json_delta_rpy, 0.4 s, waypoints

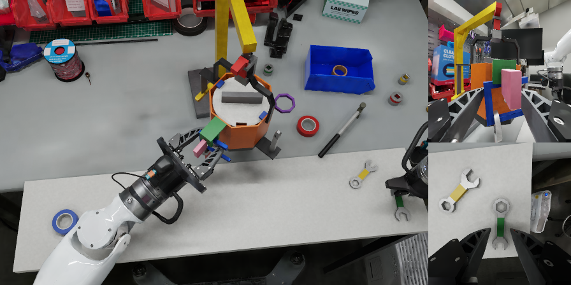R 340 -429 29, -2 0 -100, -10 -100 0, 33. L 451 21 192, 58 -79 21, -80 -59 -3, 48. Camera 94 51 899, 44 -4 -90, -8 -100 0

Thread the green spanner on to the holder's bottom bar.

{"right": {"position": {"x": -1.0, "y": 0.6, "z": -14.0}, "rotation": {"roll": 0.1, "pitch": 0.1, "yaw": -0.1}, "grip": 0.44}, "left": {"position": {"x": 0.0, "y": 0.0, "z": -0.1}, "rotation": {"roll": -0.1, "pitch": 0.0, "yaw": 0.0}, "grip": 0.62}}
